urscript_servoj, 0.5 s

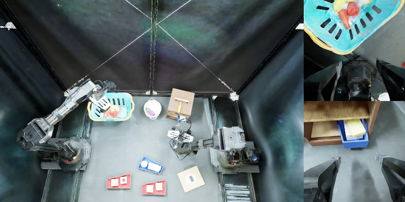R joints -1 16 38 -57 69 144, 172 -197 52, 79 -21 -58, -26 -96 -1, 61. L joints 47 -11 9 0 94 -3, 210 284 254, -2 2 -100, -66 -75 0, 62. Camera -222 7 1252, 43 -1 -90, 1 -100 2
servoj([-0.0259, 0.2761, 0.6615, -1.0007, 1.2104, 2.5055]) # right
rq_move(3) # right
servoj([0.8277, -0.1986, 0.1523, 0.0075, 1.6387, -0.0457]) # left
rq_move(0) # left

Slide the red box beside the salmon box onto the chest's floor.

servoj([0.0316, 0.2603, 0.6350, -0.9561, 1.2533, 2.4913]) # right
rq_move(0) # right
